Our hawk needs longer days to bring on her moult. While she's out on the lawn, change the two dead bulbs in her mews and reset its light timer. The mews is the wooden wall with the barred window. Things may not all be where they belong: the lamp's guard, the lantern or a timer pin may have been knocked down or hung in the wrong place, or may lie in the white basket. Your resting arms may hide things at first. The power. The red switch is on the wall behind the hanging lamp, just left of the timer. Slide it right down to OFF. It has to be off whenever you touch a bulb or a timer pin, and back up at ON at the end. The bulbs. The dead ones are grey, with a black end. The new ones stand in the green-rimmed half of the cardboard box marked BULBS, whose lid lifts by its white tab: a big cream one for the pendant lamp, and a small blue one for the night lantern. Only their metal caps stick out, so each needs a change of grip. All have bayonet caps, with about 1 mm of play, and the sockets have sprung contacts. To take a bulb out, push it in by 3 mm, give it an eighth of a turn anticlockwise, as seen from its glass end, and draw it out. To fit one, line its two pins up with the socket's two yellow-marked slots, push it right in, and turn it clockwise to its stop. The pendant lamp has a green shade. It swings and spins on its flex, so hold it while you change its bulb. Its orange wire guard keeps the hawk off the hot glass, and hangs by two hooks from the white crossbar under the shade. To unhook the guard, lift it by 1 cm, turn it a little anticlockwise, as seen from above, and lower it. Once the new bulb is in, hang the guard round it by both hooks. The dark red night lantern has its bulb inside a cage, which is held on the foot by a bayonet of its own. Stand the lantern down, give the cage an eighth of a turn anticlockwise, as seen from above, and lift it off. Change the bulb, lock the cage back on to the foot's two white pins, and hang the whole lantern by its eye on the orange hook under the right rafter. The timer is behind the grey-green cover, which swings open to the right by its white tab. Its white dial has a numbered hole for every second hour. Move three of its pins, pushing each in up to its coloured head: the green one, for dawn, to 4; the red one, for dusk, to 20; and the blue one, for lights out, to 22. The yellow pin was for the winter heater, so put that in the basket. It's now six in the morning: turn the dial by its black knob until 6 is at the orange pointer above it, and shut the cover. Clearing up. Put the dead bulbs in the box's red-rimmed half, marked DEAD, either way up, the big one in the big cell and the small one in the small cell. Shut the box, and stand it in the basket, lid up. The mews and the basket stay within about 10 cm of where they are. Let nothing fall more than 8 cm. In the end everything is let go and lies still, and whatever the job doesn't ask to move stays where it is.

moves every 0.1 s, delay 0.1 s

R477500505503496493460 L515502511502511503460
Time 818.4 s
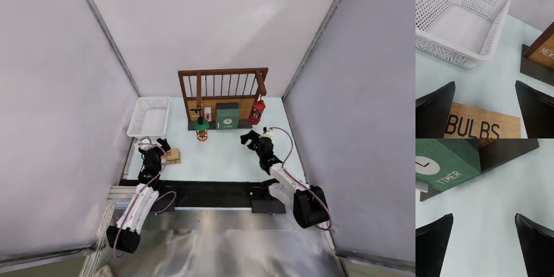C559 R555706373488536592585552491084 L421697363477515596591468527085

R454501511507491485460 L531504522504523506460
R434498517511488479460 L545504532506533510460
R432491525515489475460 L551496537510539511460
R436472535522492477460 L556482540516542510460
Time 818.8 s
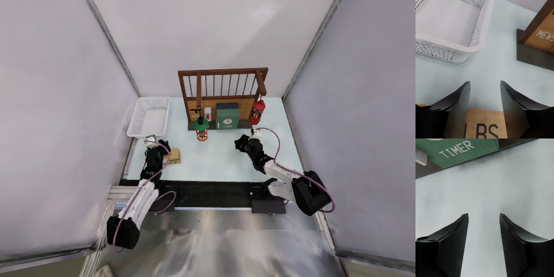C559 R540715371479543588592539503034 L428705368493521597596474512035

R435458540527492479473 L559471541521544509473
R433460538527491480500 L560465541524545509500
R433469534524491478500 L560458542526545508500
R456473526519495484500 L558447545529543507500
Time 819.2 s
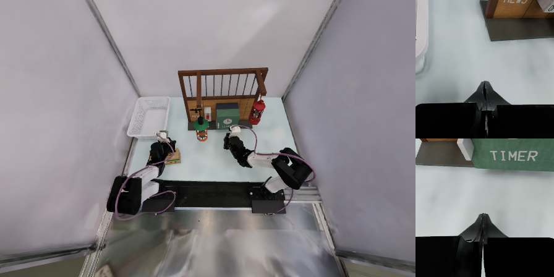C559 R518714378474535590596515522000 L443714377529527592595479476000

R477474520514499491500 L557447544529541506500
R497474514511503497500 L554455539525537506500
R501476513508504500500 L553464533520534506500
R500477512507504501500 L551468529516528505500
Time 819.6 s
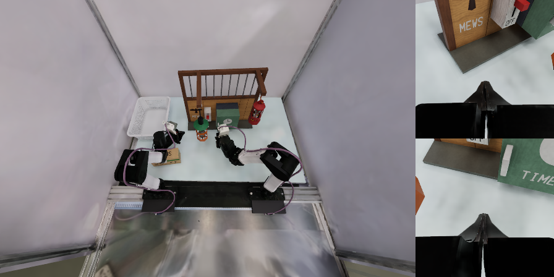C559 R510713381472531591596501529000 L457708390559516579581488442000

R499478511507503502500 L552471526513525505500
R499480510506503502500 L550476523509520504500
R499486506504502502500 L546482523505517504500
R500492503 L544485523502514503500
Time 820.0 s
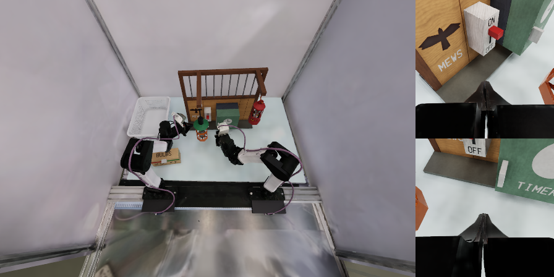C559 R509709383474526593596500527000 L472702399575511565566498425000

R501496501 L543486523501513503500
R500498500 L530489515501509503500
L518492507501506502500
L507495500501504501500
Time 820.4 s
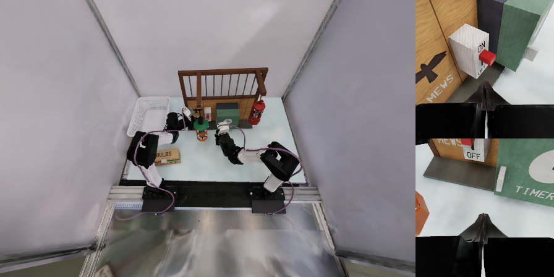C559 R509708384475525593596500526000 L483700406581513557558499418000

L505493501502503501500
L505491501503503500500
L505490502503503500500
L504490502504502500500
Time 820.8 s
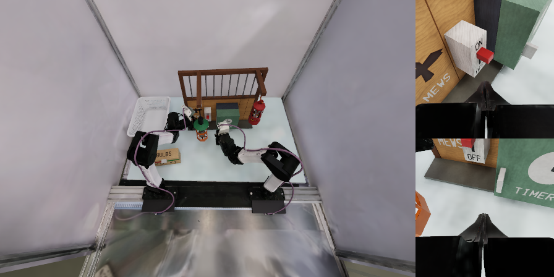C559 R509707384474525593596501526000 L483700405582515556557498418000

L504491502503502500500
L502495501
L502497500
hold
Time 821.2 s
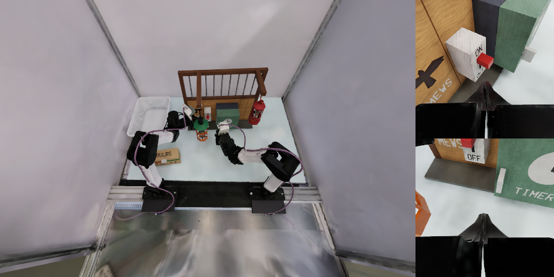C559 R509707384474525594597501526000 L484698406583513555555500417000

hold
hold
hold
hold
hold
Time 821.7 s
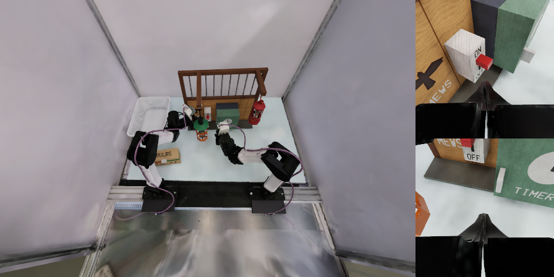C559 R509707384475525593597501526000 L484698406583513555555500416000

hold
R496501509 L505496503499500501500
R493502518500501500500 L511493506498500502500
R491503526 L516492509
R490511528499502499500 L517494512498500503500
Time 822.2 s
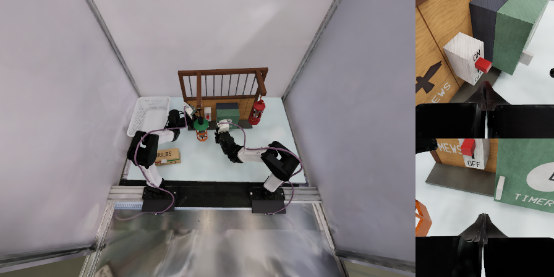C559 R508705387475523594597502525000 L486696406584514553554500416000

R492515525498503498500 L515503513498499503500
R493513524498504498500 L513509515497498503500
R495510523498506498500 L513511515497497502500
R498510523498508498500 L514509515497497501500
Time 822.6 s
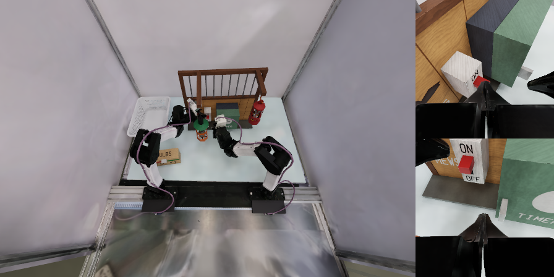C559 R505705396478523595597503522000 L492694410584515552552501415000

R501512522498510497500 L509506512498497501500
R504514522497512497500 L503504508499497500500
R506516515497510497500 L498504505499497500500
R507516508497507497500 L497504504499497500500
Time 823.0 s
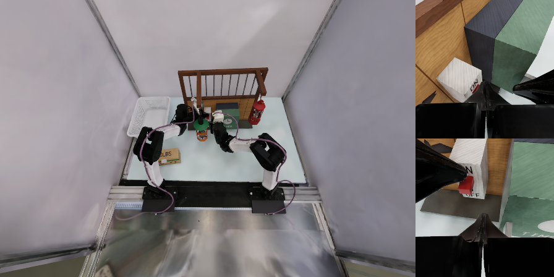C559 R503704403483522596599503516000 L496695412584516552552501415000

R508516502497505497500 L497510504499497500500
R507516500497504497500 L497516504499497500500
R506515500498503497500 L498522503
R505514500498503498500 L498524502
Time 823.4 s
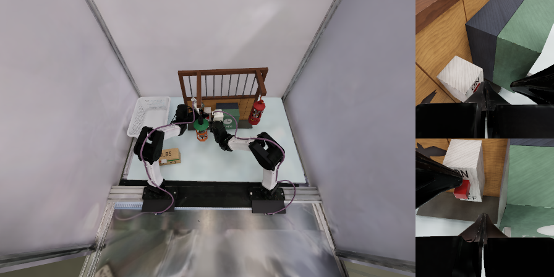C559 R504704404486523596599502514000 L496696413584516552553501415000

R504513500498503498500 L498523501
R503509500 L497522499
R502505499 L497521499
L497521497
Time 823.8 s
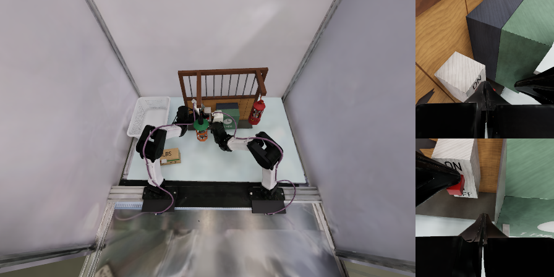C559 R505708404489525596599501511000 L496700414583515553553502415000

L496523497497499501500
L496525496496499501500
L496527496496499501500
L496529495495499501500
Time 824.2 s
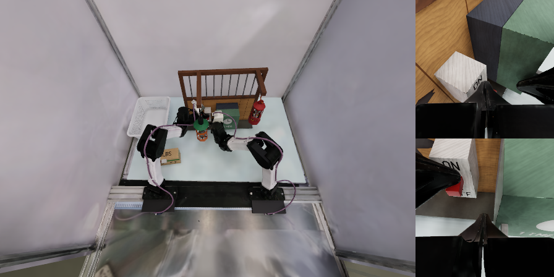C559 R505708404490525596599501510000 L496701414584513553553503416000

L496527494495499501500
L495524494495499501500
L495521494495499501500
L496520494495499501500
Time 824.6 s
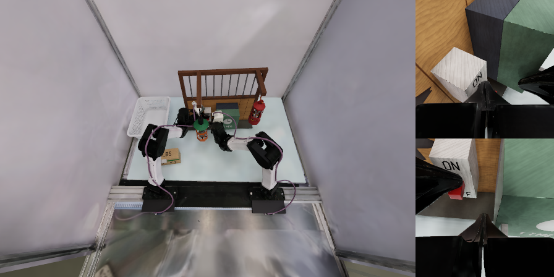C559 R505708404490525596599501510000 L497703415584513553553503416000

L495520494495499501500
L495520494495499501500
L496519495495499501500
L497514497496499501500
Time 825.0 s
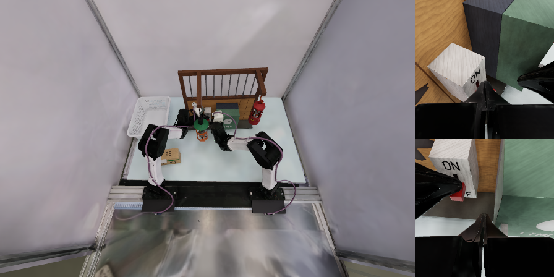C559 R505708404490525596599501510000 L496705414584514553553503415000

L498507499
L498505500
L498505500
L498505499
L499504499
L500504499
L500504499
L500504499
L499504499
L499504499
L499504499
R504499499500501500500 L497500496
R508498498500502500500 L494496494
R512497498500504500500 L486495489
R514495497500505500500 L479495483
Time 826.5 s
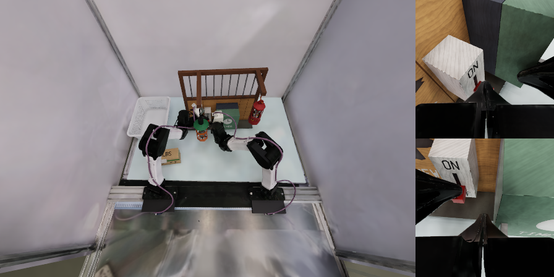C559 R506708404490526596599500510000 L496707413583515553554501416000

R517493489502502501500 L472494478499501500500
R520491482503500501500 L469493476500502499500
R523491476503497501500 L470486475505506494500
R523491476504495501500 L475461478515509488500
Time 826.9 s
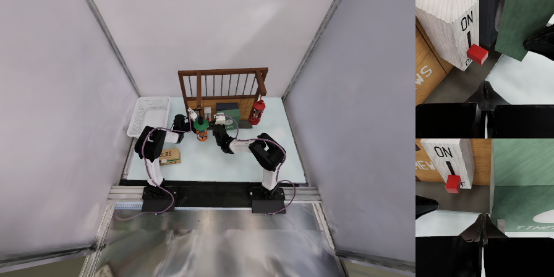C559 R509709400489526596599501511000 L487716404582525552555492417000

R526491475505494501500 L479442480523512483500
R529491473505494500500 L481433481528513481500
R533490474506496500500 L491433489528512484540
R535487477507498501500 L499437497526510489540
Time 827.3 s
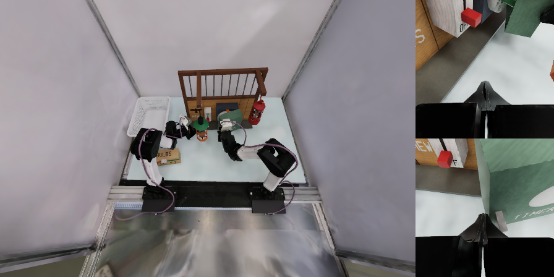C559 R518710388483526595598501517000 L477717395587515548550485414006

R539487481507499501500 L505442503524507493540
R541488484507500501500 L505450504521505495522
R544489488507500501500 L503454505519504496519
R545489491507500502500 L502456506518503496511
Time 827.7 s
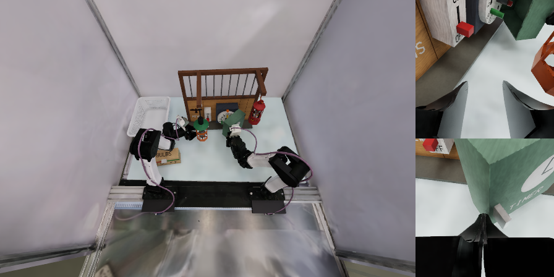C559 R528710381482523596598501518000 L477713394589509545546488412054

R546489496507500504500 L502459506517502497500
R546488500507500506500 L501468507514501497500
R545488505506500508500 L500479507510500498500
R544488509506500509500 L499489506506500499500
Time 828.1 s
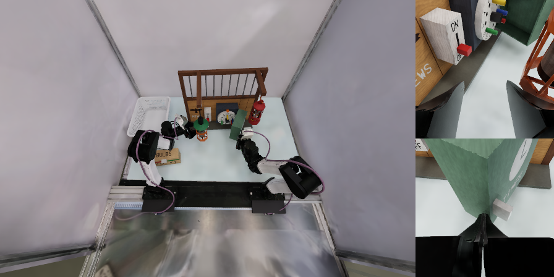C559 R545710378484520597599506515000 L478703395591500542542499409059

R541488513506499510500 L499497505
R537488515507497511500 L498502503
R531488518507495511500 L499504502
R528490520506494511500 L499505501
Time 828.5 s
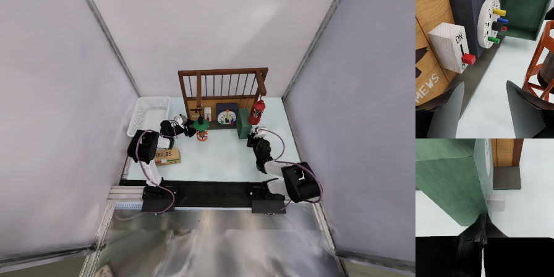C559 R561709382489517598599512509000 L478701396591498542542502409059

R521491521505493510500 L500506501
R516487523506493510500 L500505501
R511480526508493509500 L500505501
R511477527509494508500 L500505501
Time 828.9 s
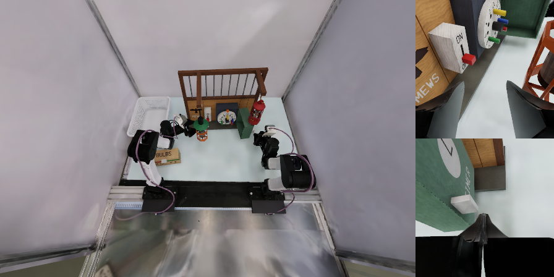C559 R571712386488518598597522508000 L478701396591498542542502409059

R509476509508494506500 L500505500
R506477492506494503500 L500506500
R503477479506494502500 L500505500
R501482473504494501500 L500505500
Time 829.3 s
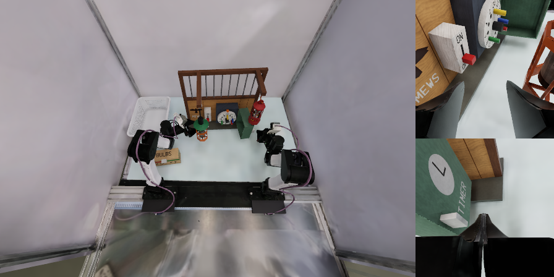C559 R575707388485512598596527512000 L478702396591498542542502409059

R500494473500495501500 L500503499
R499505481496496501500
R498508484495496501500
R499508486496497501500
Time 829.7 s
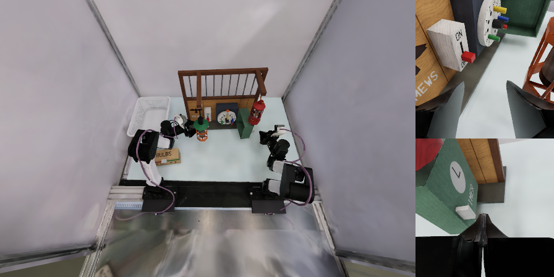C559 R576702382482506598595526516000 L478702396591499542542501409059

R501508486496497500500
R501505486497498500500
R501504487497497500500
R500505487498498500500
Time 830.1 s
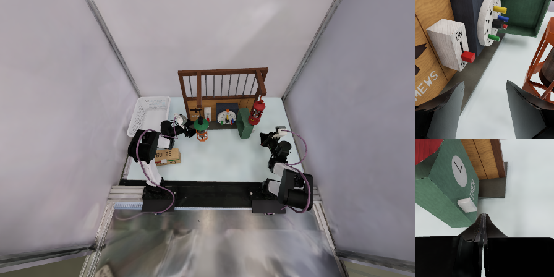C559 R576701378481507598595527517000 L478703396591499542542501409059

R500506487497498500500
R499508490497498500500
R500507493497498500500
R500508496497498500500
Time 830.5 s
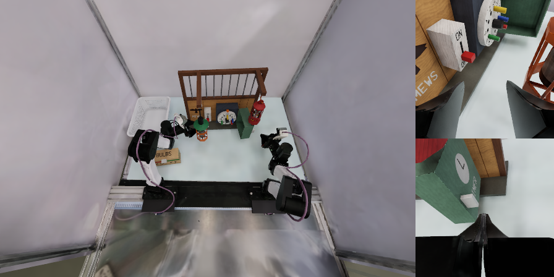C559 R577701376480507598595527517000 L478703396591499542542501409059

R500509497497498500500
R500507497
R500507497
R500506498
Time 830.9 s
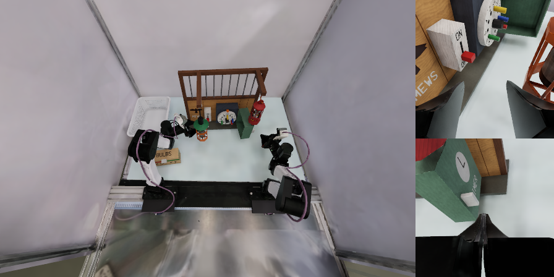C559 R577701375479508597594528518000 L478703396591499542542501409059

R499505498
R500504499
R500502500
hold
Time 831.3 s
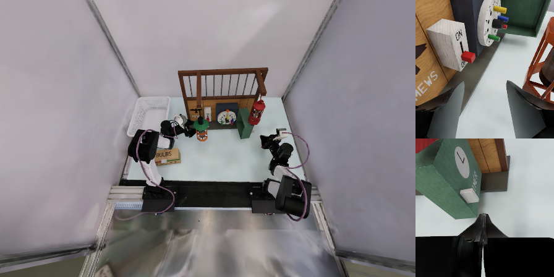C559 R576703375478510597594528518000 L478703396591499542542501409059

hold
R500498501
R500498501
R500498500
R500498500
R500498500
R500498501
R500498500
R481498501502503495500 L487496482495492506470
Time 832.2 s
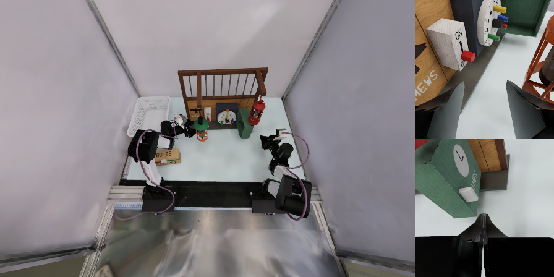C559 R577703375478510597594528518000 L478703396591499542542500409059

R462497501504505492500 L473493463489484511470
R446497500505508488500 L461488447486477516478
R451500501505513487500 L456482446487473519500
R465501505505521486500 L457496449482472520500
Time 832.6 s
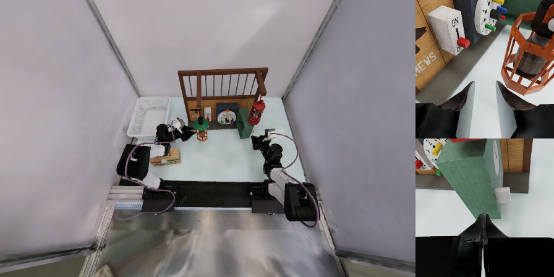C559 R559703374472508596595520526000 L471697384584509554554499416030

R472499508506524486500 L459518447474471521500
R481495515507524488500 L474533448471474519500
R487481523510522491500 L486537449471476518500
R498467534513519498500 L506533457476479514500
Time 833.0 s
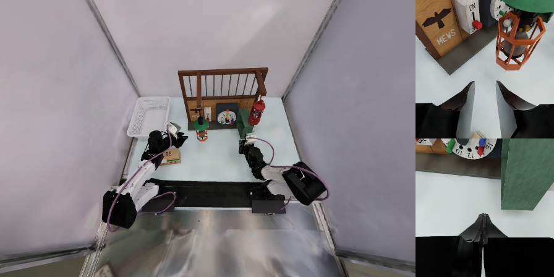C559 R544711372481516597598503519000 L463691369566526571573501432030

R503466538513514502500 L517524467482479511500
R511474531509509503500 L534512480490480506500
R517482525506506502500 L545500492497479502500
R523484519505504502500 L554495505502477498500
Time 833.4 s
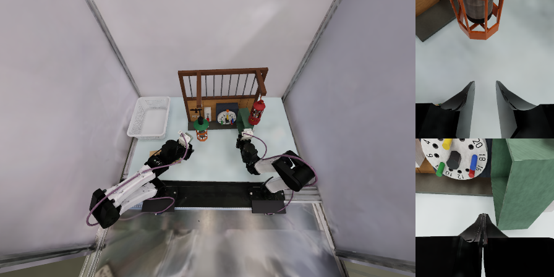C559 R545707380494509599600499506000 L473701354555548568578500437030

R522484516505501502500 L560489514507476494500
R522485515505498502500 L566480525513474488500
R522486514505498502500 L570472531517473483500
R521487513504497502500 L572468537520472481500
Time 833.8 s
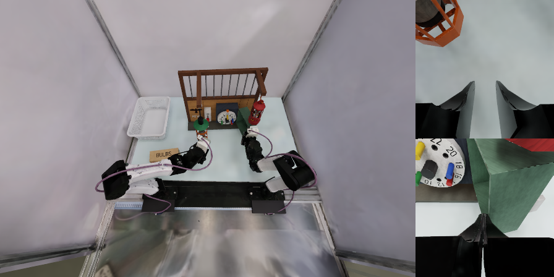C559 R554706385498508600600499502000 L490709352541553574585508448030

R518489512503496501500 L572469540522472480500
R510491508503496501500 L564471544522473481500
R503491505503497501500 L556473545522475482500
R495492493503497501500 L544474549522477484500
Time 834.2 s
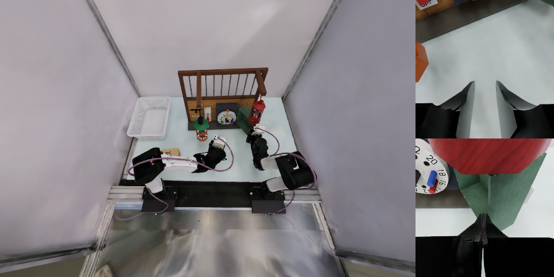C559 R561705387498507600600500502000 L511709362527537589594508468030

R494492482503498501500 L536474550522479485500
R494492473503498501500 L527476554521481488500
R493492469 L520478557520482490500
R497496480 L515478561520483491500
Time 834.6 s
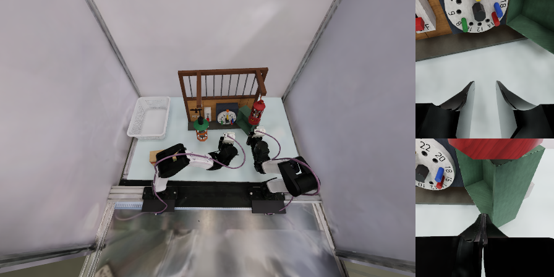C559 R559702381494503600600501506000 L524708377513517598599504486030

R500503490 L513479561519484492500
R503507498496503499500 L510480542515488493500
R502509499496502498500 L506480523510493494500
R501507499497502499500 L502480508506496495500
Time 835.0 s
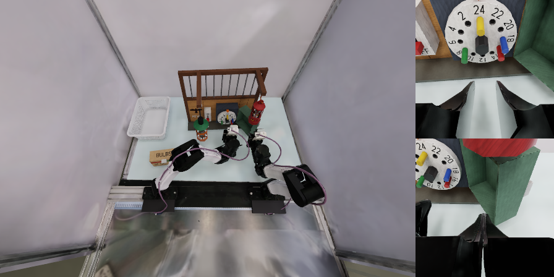C559 R558701378495502600600501505000 L527708390502505600600503498030

R500504500 L503481504505498495500
R500503500 L503484503504498496500
R501503500 L504485503503499496500
L503489503502499496500
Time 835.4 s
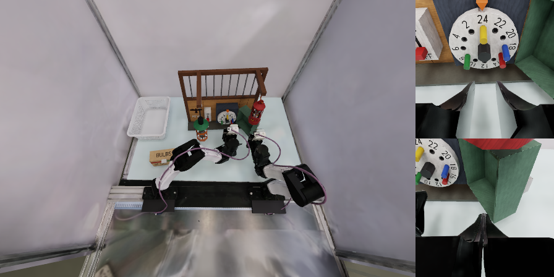C559 R559702378496504600600501504000 L527705391500501600600501500030

L503495501
L501499500
hold
hold
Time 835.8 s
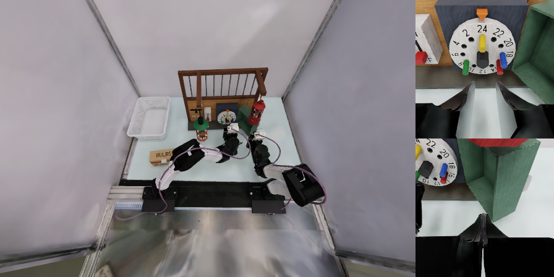C559 R559703378497504600600500503000 L527703392499500600600498501030

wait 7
L498494509498500501500
L496486517
L496484520497500501500
L495483520
L496484515
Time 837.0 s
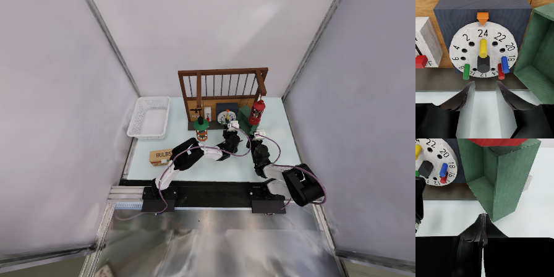C559 R559703378497504600600500503000 L526702397498502600600500502030

L498484510
L500484509
L499483511
L498483511
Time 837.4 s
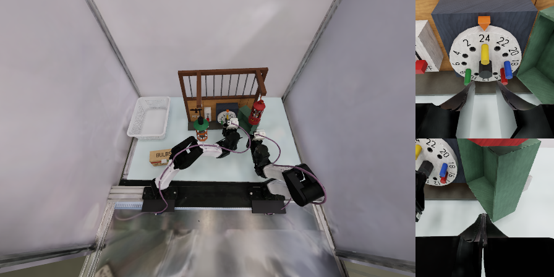C559 R559703378497504600600500503000 L526702398498503600600501502030

L498485509
L498487506
L499488503
L499488503
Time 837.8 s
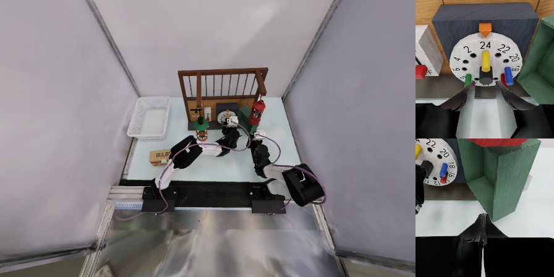C559 R559703378497504600600500503000 L526701400498503600600501502030

L499488503
L499488503
L499488502
L499489501
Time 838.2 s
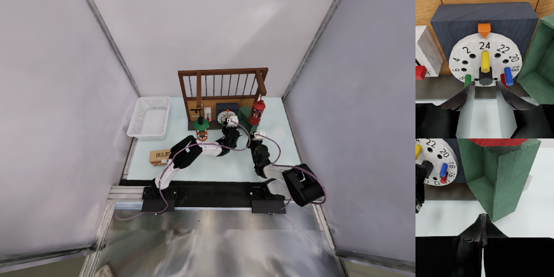C559 R559703378497504600600500503000 L526701401499504600600501501030

L500490500
L500494499
hold
L500502500
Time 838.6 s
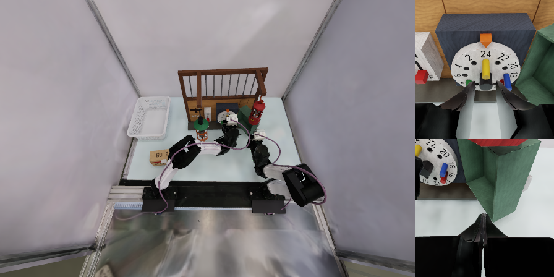C559 R559703378497504600600500503000 L526698401499502600600499501030

L500503500
L500503499
L500503499
L500503500
L500503500
L500503500
L500503500
L500503500
L501502502
L501502504
L501502507
L501502510
L501503512
L500507512
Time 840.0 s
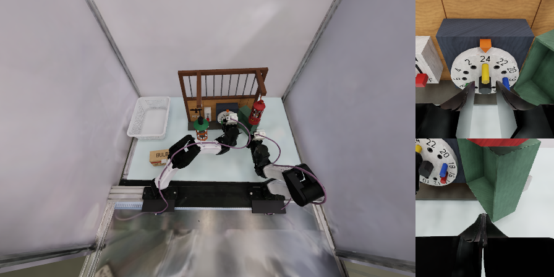C559 R559703378497504600600500503000 L526696402499501600600497501030

L501510512498500502500
L502514511498501503500
L502516508497501503500
L502518506497501504500
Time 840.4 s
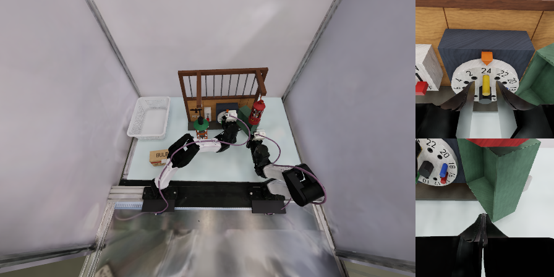C559 R559703378497504600600500503000 L526693405498501600600495502030

L502521503497500504500
L503519502497500504500
L503519502498500504500
L503519502498500504500
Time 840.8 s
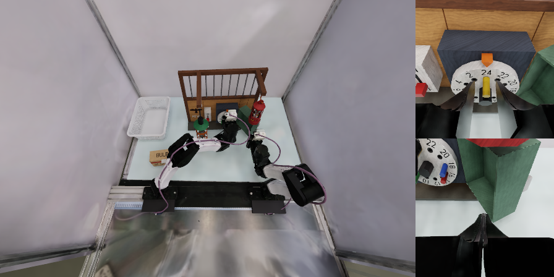C559 R559703378497504600600500503000 L526693406499501600600495501030

L502518502498500504500
L500512501499500503500
L500502500
L500495500
